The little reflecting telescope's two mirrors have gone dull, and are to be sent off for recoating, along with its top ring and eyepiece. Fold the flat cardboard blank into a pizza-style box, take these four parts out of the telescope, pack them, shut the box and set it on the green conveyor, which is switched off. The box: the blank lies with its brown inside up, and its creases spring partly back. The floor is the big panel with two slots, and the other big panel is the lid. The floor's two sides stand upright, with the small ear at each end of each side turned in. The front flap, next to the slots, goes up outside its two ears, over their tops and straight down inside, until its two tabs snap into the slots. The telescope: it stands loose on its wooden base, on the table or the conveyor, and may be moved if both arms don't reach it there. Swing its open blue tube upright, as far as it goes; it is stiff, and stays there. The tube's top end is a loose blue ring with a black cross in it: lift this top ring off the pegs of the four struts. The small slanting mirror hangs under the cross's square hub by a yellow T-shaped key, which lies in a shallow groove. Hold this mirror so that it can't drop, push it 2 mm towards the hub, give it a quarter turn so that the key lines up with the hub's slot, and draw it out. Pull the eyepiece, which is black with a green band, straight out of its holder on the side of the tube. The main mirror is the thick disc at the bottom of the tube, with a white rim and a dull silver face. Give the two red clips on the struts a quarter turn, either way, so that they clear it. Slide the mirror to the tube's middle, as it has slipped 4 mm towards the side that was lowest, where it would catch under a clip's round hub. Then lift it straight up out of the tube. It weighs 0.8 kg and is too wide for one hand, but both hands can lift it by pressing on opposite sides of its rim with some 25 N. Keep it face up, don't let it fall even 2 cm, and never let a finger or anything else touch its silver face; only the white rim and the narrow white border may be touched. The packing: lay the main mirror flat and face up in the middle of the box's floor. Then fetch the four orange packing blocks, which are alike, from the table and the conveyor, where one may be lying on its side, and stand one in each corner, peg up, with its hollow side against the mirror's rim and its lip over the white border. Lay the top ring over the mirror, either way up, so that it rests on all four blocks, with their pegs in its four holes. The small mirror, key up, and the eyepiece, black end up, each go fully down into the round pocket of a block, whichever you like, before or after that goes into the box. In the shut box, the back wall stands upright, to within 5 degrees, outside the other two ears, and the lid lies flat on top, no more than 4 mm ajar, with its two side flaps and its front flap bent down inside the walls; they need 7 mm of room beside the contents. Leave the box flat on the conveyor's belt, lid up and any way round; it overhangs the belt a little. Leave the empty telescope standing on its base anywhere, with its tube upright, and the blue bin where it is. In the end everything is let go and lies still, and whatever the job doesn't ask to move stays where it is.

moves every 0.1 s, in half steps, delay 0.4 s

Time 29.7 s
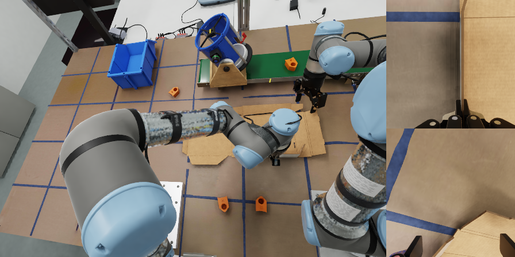C562 R580707362493592462539468414087 L537708312499600500506500600004

R522510502501492516500
R516514501507496515500
R508524499516498523500
R504534496525500530500
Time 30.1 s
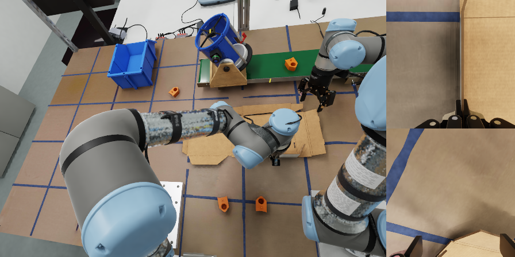C562 R585707362488590459547469417087 L537708312499600500506500600004

R500530498524500528500
R498536498529502530500
R498538498531502532500
R498534498528502528500
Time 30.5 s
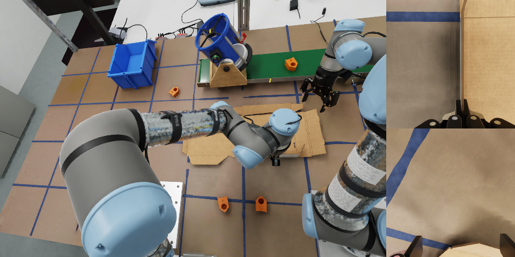C562 R586709362481590462550475417087 L537708312499600500506500600004

R488524495522502520500
R475514494513500513500
R473508494507500507500
R473494490500500500500
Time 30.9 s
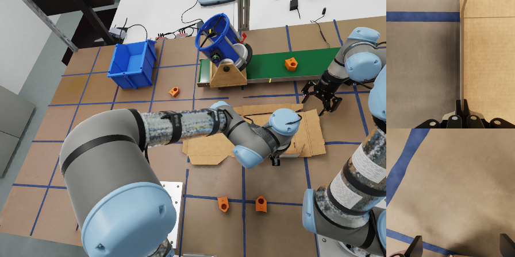C562 R586713361471591471552490415087 L537708312499600500506500600004

R475482488494500497500
R481480488492500495500
R483474485487500493500
R485468485485500491500
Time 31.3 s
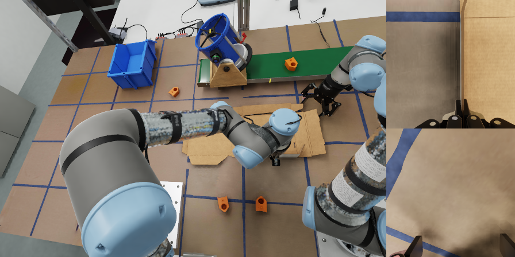C562 R583715360464591477552499415087 L537708312499600500506500600004

R487472489487500491500
R483474485487500491500
R479476484487500491500
R481482486489500493500
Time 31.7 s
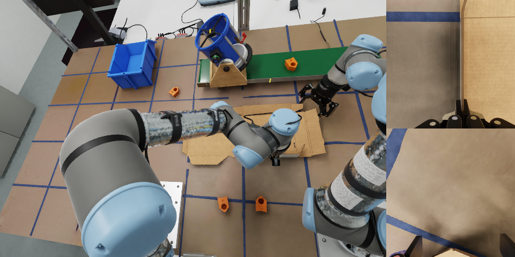C562 R581713358466590474552494415087 L537708312499600500506500600004

R477482484489500491500
R472482482487500491500
R477484486489500493500
R488490501496498494500
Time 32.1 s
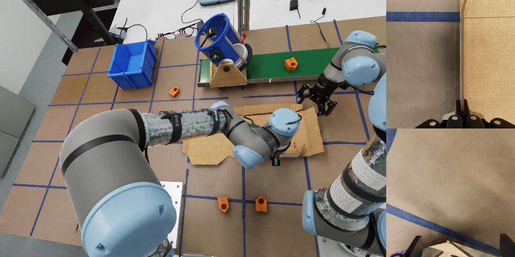C562 R579710357469590469552489415087 L537708312499600500506500600004

R501496516500494494500
R511502531506492496500
R517506539508490495500
R520508543508490495500
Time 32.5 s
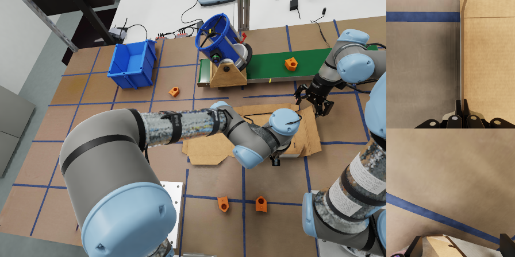C562 R575708354472589464551482416087 L537708312499600500506500600004

R517510539508492495500
R515510533506492498500
R510514525508494501500
R506516522510494503500
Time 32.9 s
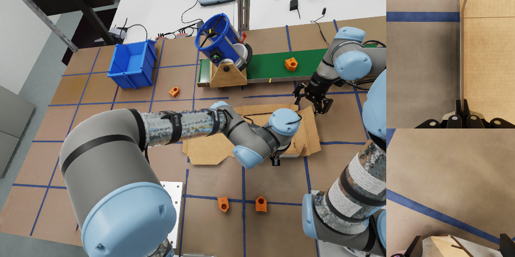C562 R576708357475590465553483417087 L537708312499600500506500600004

R501524518517494509500
R497534516521494514500
R497532512519494512500
R495528510517496513500
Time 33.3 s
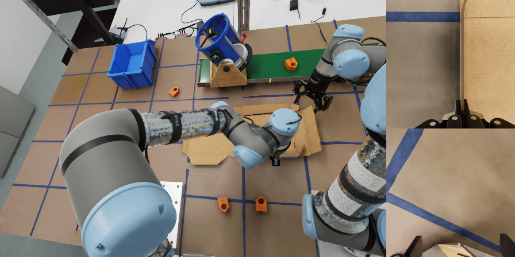C562 R578709361477591467556485418087 L537708312499600500506500600004

R495522506515496511500
R492518505511498507500
R490514503506498505500
R480510502
